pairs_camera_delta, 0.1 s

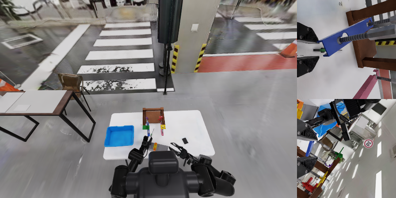R 212 445 1152, -84 -47 26, 48 -88 -1, 33. L 13 438 1363, 31 -24 92, 94 25 -25, 25. Camera 1376, -3 -65 -76

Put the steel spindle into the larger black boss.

R: position x=+0 y=+0 z=+0 rotation rx=+0.0 ry=+0.1 rz=+0.0 grip=+1 | L: position x=+1 y=-1 z=+2 rotation rx=+0.1 ry=+0.0 rz=+0.3 grip=-1
